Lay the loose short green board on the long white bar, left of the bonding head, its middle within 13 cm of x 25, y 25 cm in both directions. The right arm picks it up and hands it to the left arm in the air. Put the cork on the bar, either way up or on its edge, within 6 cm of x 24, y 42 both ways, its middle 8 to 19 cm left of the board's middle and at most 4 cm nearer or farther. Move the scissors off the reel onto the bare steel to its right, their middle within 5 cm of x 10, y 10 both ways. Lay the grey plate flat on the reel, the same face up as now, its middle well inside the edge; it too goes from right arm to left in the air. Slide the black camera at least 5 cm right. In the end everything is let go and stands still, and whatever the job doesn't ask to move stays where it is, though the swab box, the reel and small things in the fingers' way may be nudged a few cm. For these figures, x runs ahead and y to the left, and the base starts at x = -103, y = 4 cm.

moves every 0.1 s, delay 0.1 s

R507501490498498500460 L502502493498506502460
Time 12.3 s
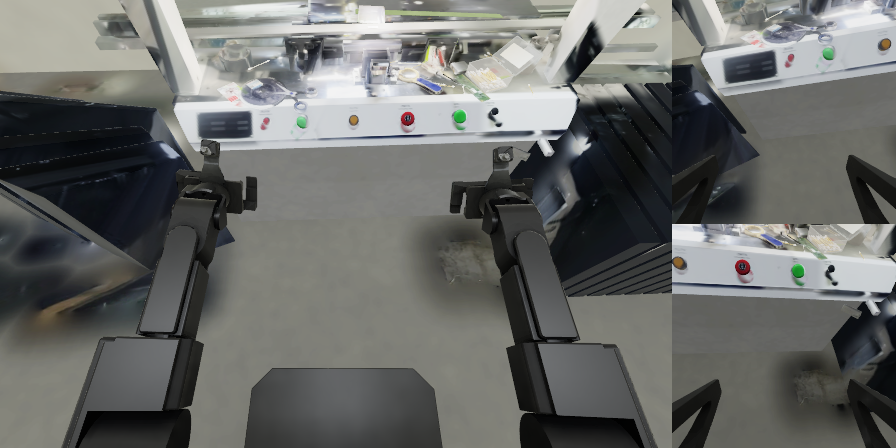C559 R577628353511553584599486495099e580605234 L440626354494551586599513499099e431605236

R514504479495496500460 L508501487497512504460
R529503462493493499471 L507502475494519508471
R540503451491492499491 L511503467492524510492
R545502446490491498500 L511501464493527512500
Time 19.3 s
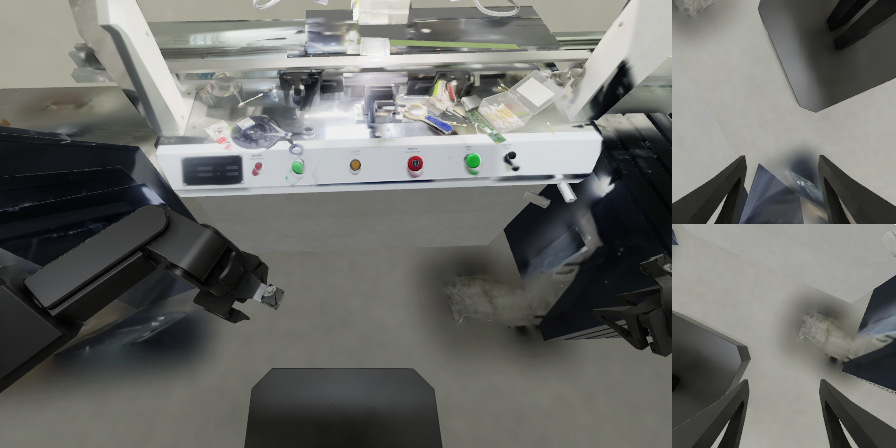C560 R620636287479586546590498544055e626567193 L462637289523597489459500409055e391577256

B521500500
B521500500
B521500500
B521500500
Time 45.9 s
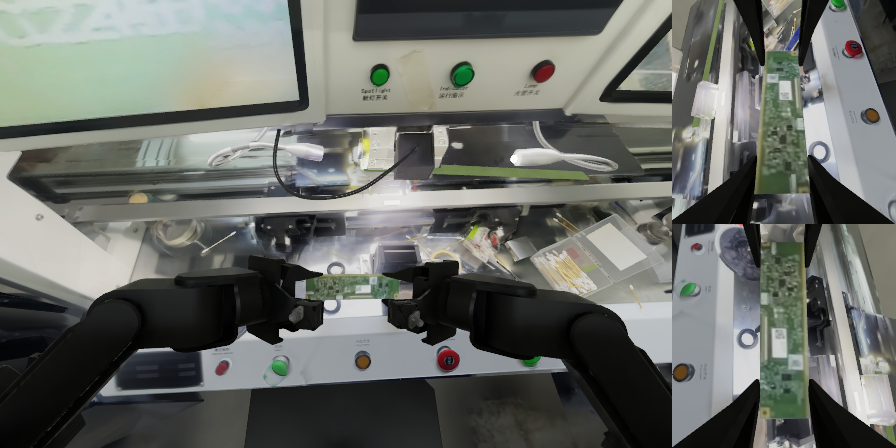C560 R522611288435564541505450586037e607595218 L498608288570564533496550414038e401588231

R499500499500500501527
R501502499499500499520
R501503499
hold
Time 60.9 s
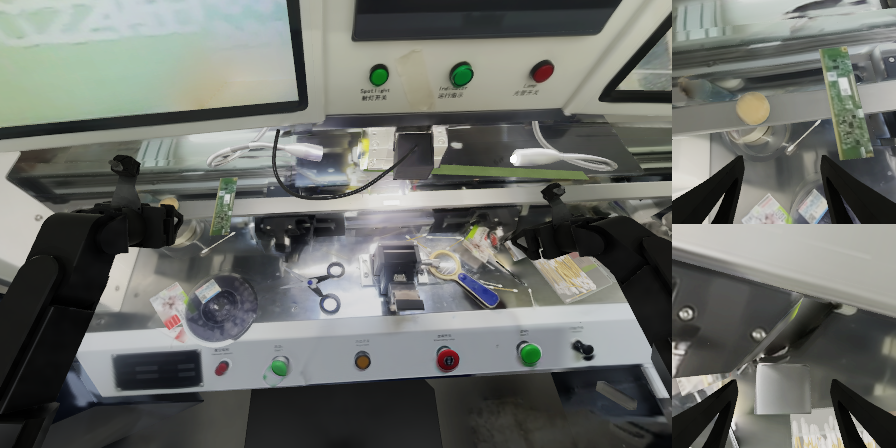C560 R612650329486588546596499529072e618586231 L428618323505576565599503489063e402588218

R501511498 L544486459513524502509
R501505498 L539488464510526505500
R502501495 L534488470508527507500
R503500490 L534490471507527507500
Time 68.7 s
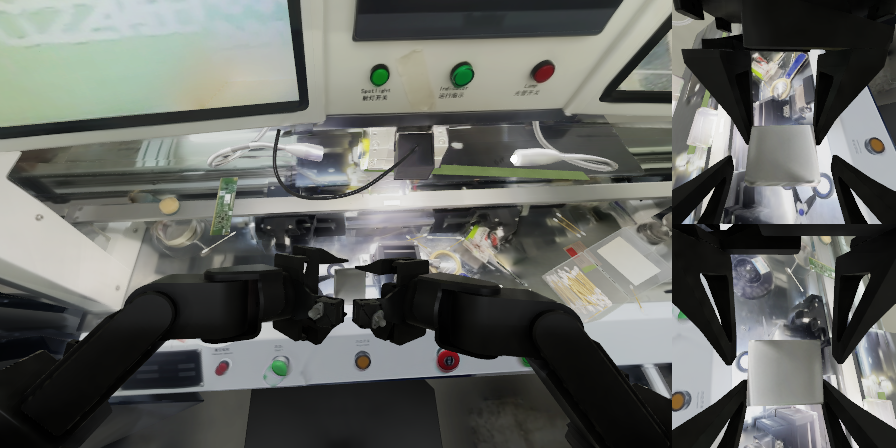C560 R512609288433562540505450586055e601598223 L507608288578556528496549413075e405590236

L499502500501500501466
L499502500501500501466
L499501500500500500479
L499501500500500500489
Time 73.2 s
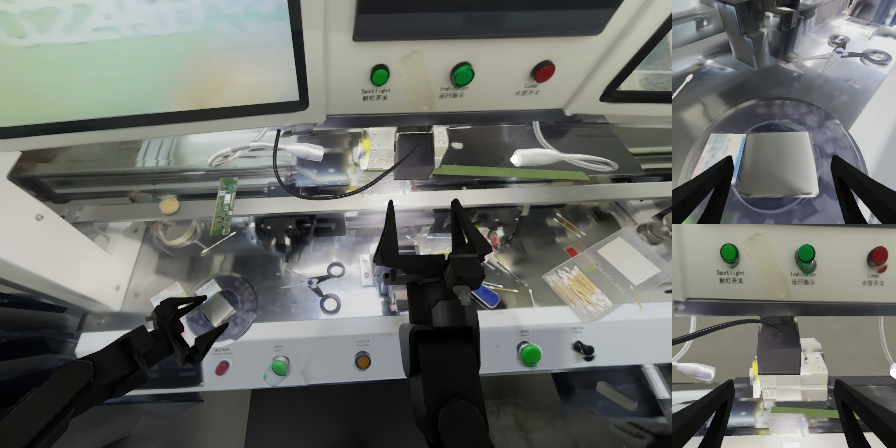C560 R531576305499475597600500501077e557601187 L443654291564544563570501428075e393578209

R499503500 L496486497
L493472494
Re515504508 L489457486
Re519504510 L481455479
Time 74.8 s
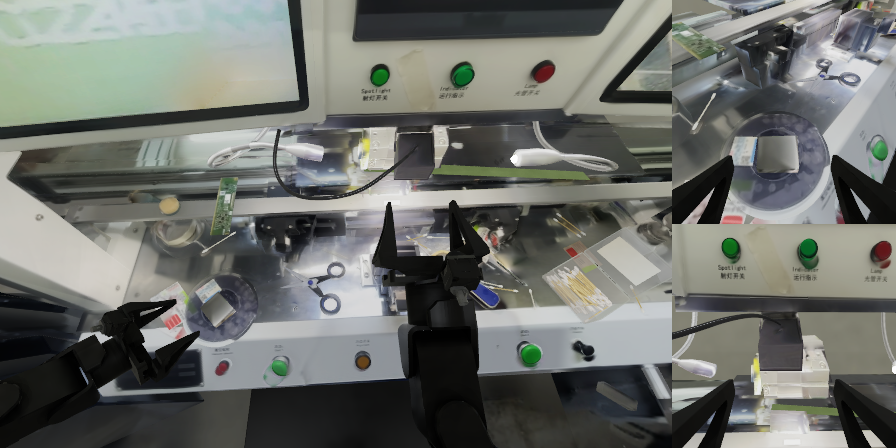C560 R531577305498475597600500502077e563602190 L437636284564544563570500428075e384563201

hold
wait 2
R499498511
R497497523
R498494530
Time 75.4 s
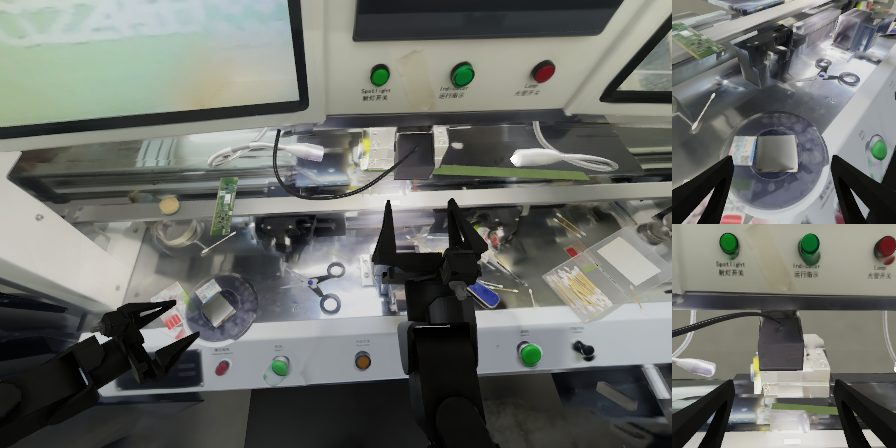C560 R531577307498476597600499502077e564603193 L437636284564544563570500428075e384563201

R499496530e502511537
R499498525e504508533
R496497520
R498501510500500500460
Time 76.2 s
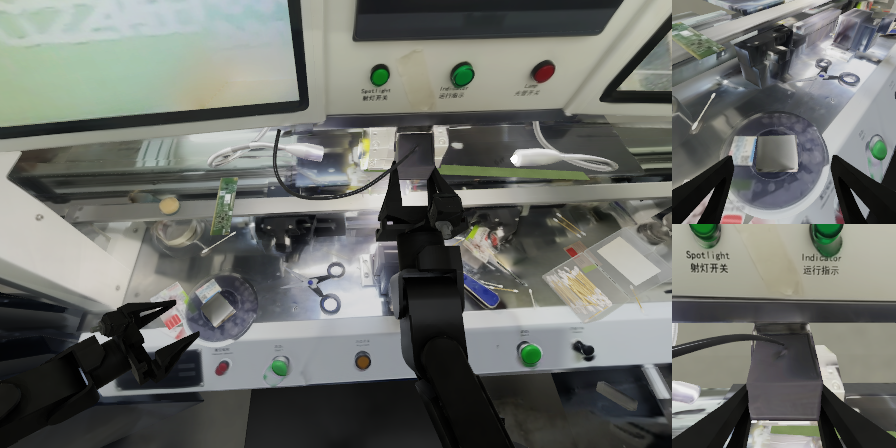C560 R530575320498475597600500502045e565607208 L437636284564544563570500428075e384563201

R501500500500500500492
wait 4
R509500500
R519500500
R529501501
R533501501
R532500500
R532500500
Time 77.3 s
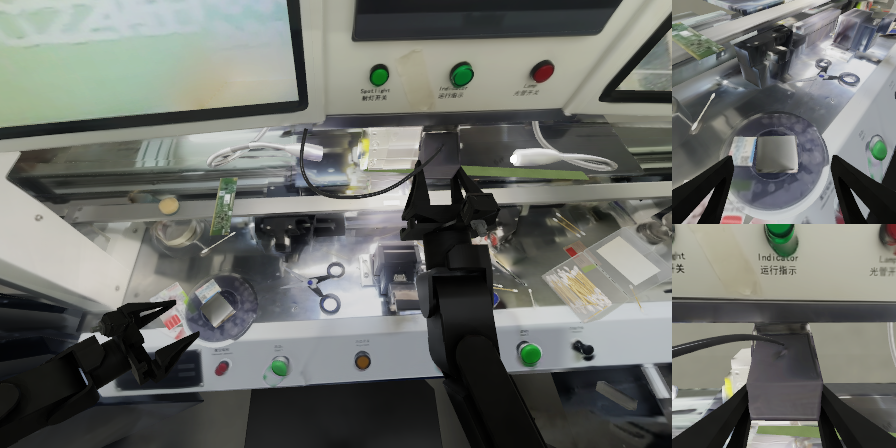C560 R540575320498475597600500502045e573606207 L437636284564544563570500428075e384563201

R526500500
R520500500
R511499500
R507499500
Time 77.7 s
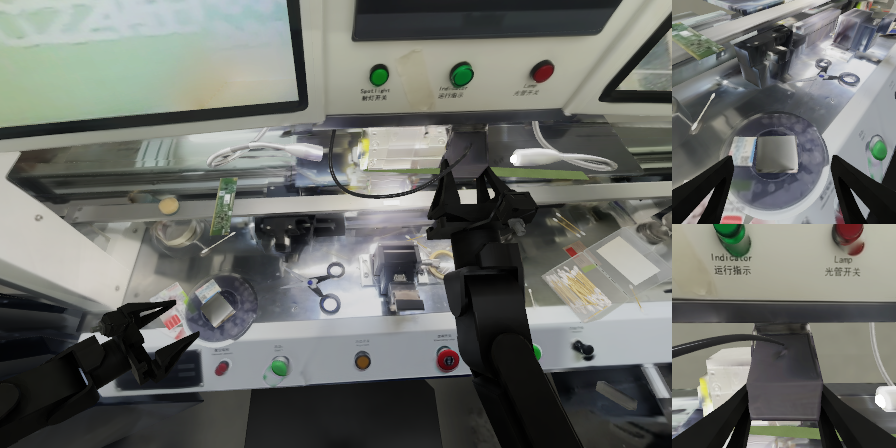C560 R548575320498475597600500502045e580605206 L437636284564544563570500428075e384563201

R504500499500501500530
R504501499500501500530
R503500499500500500521
hold
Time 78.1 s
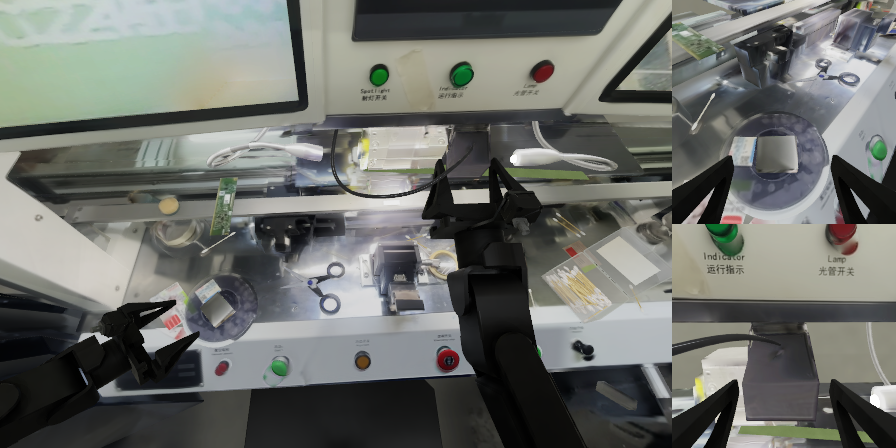C560 R549575321498476597600500502072e580604206 L437636284564544563570500428075e384563201

hold
hold
hold
R500503487
R500505474
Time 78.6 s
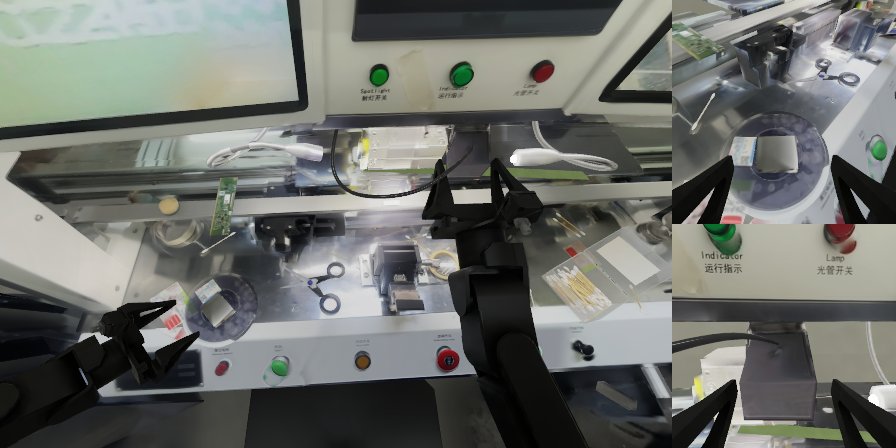C560 R549575320498475597600500502073e581604204 L437636284564544563570500428075e384563201

R499510462
R498509459
R497505467
R497503476
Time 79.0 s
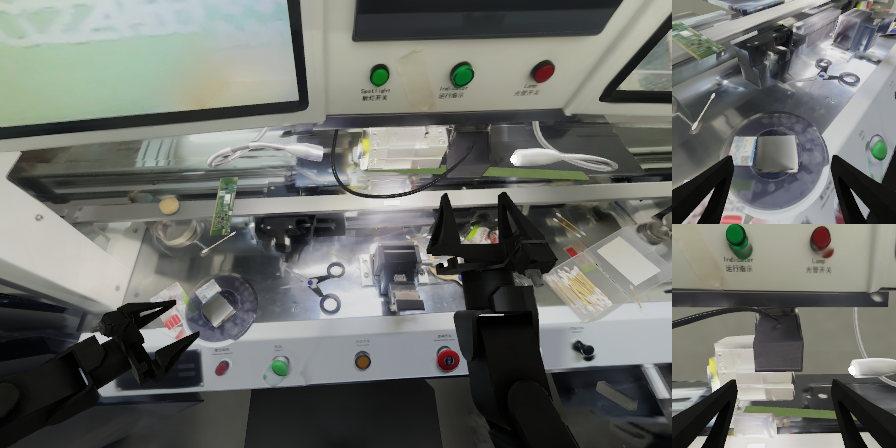C560 R549579307499476597600500501073e582600193 L437636284564544563570500428075e384563201

R498499489
R497499495
R497498498
R498498498
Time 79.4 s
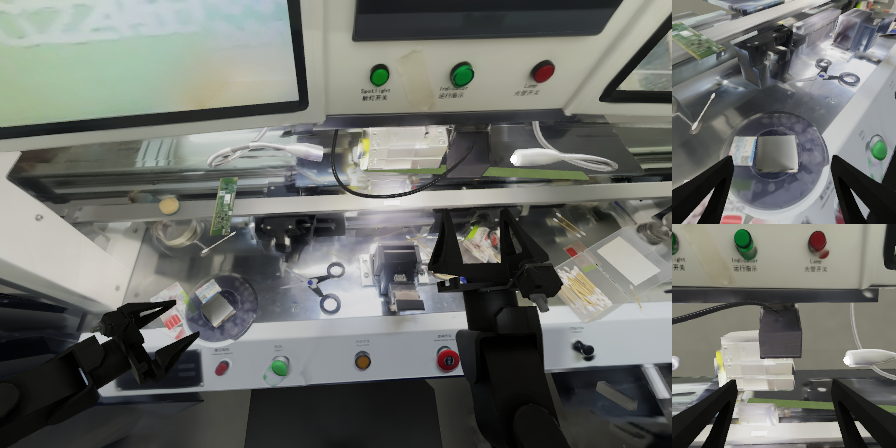C560 R549580303499476597600500502073e582598188 L437636284564544563570500428075e384563201

R498498498
R498498498
R498499499
hold
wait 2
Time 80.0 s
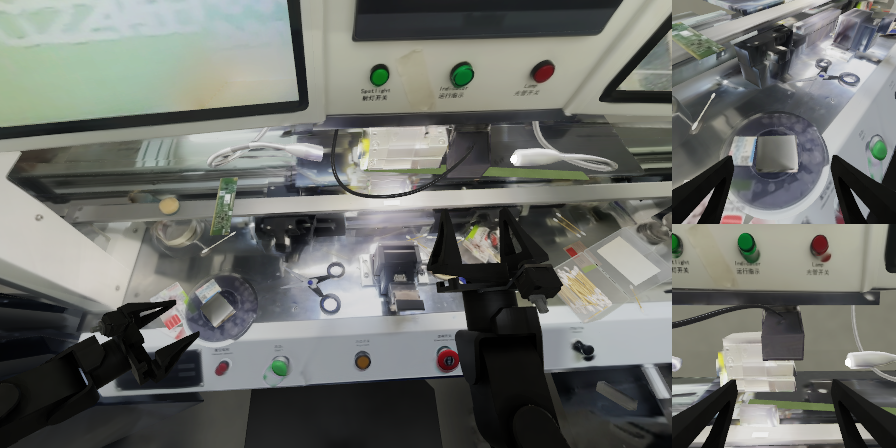C560 R549579303498476597600500502073e582598188 L437636284564544563570500428075e384563201

hold
hold
hold
hold
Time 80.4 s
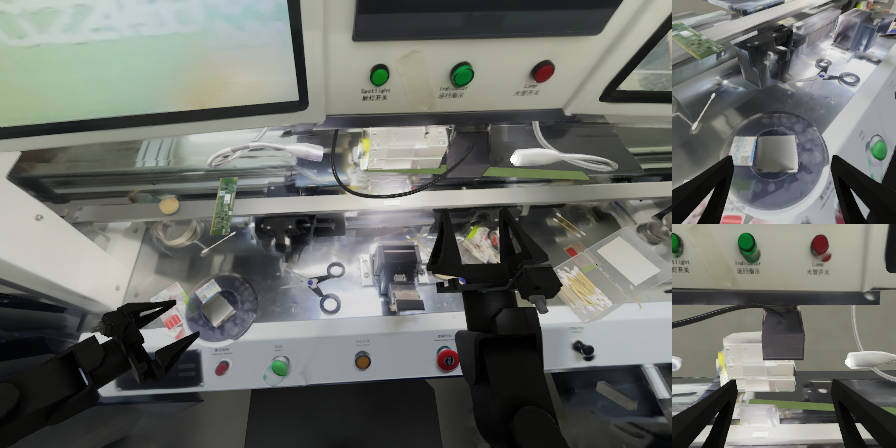C560 R549579303498476597600500502073e582598188 L437636284564544563570500428075e384563201

hold
hold
hold
hold
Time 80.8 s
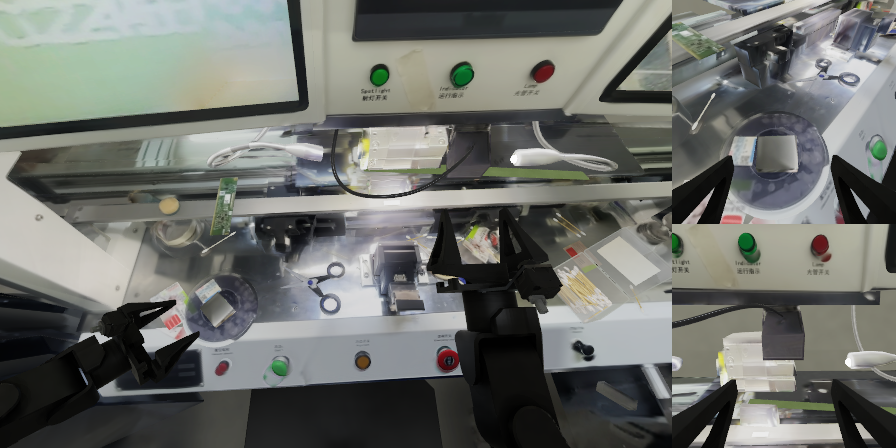C560 R549579303498476597600500502073e582598188 L437636284564544563570500428075e384563201

hold
hold
hold
hold
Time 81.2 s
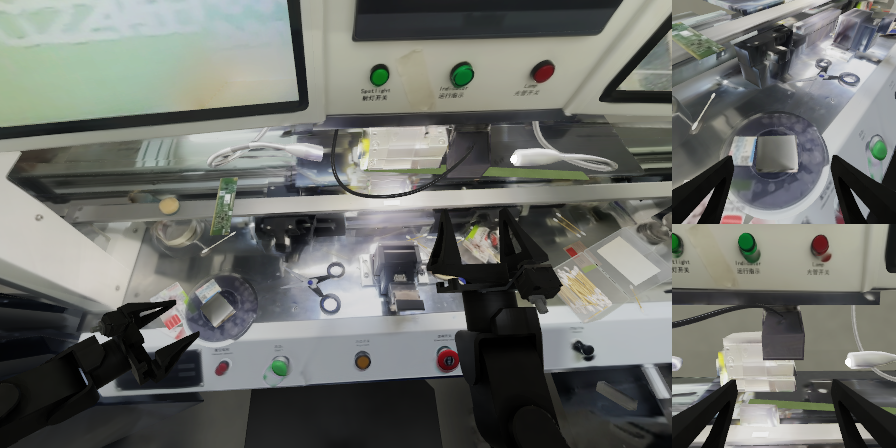C560 R549579303498476597600500502073e582598188 L437636284564544563570500428075e384563201

done
